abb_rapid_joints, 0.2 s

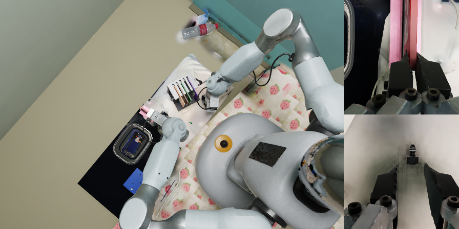R joints 21 54 -102 98 15 -19 -34, 305 -128 29, -11 14 -98, 82 57 -1, 21. L joints -20 -51 82 -106 -133 0 -62, 486 128 159, 42 3 -91, 7 -100 0, 5. Camera 347 147 1286, 7 -8 -99, -78 -63 0
T_ROB_R: MoveAbsJ [20.5,54.2,-102.2,98.3,15.1,-19.3,-34.2], vmax, fine, tool0;
T_ROB_R: g_MoveTo 20.9;
T_ROB_L: MoveAbsJ [-19.9,-51.0,81.6,-106.0,-132.5,-0.5,-62.1], vmax, fine, tool0;
T_ROB_L: g_MoveTo 4.9;

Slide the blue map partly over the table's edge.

T_ROB_R: MoveAbsJ [19.9,54.6,-102.1,97.8,15.1,-19.5,-33.8], vmax, fine, tool0;
T_ROB_R: g_MoveTo 21.7;
T_ROB_L: MoveAbsJ [-19.2,-51.3,82.0,-105.3,-131.9,-0.7,-61.4], vmax, fine, tool0;
T_ROB_L: g_MoveTo 0.0;
